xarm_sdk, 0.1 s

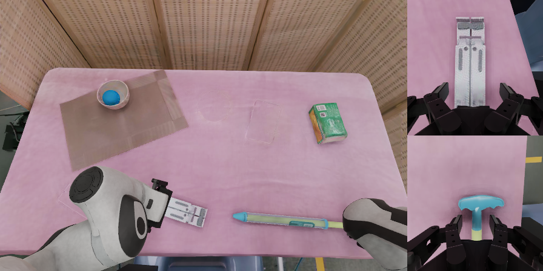R 294 -484 29, 0 0 -100, -100 2 0, 47. L 307 121 59, -5 -25 -97, -97 23 -1, 85. Camera 275 -8 762, 37 2 -93, 7 -100 1
right.set_servo_cartesian([293.8, -484.2, 29.4, 179.8, -0.2, -90.9])
right.set_gripper_position(469)
left.set_servo_cartesian([306.7, 120.7, 58.6, -179.6, -15.0, -103.2])
left.set_gripper_position(850)

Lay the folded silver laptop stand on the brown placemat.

right.set_servo_cartesian([293.8, -484.2, 29.3, 179.8, -0.2, -90.9])
right.set_gripper_position(468)
left.set_servo_cartesian([315.4, 117.4, 37.5, -180.2, -15.2, -103.3])
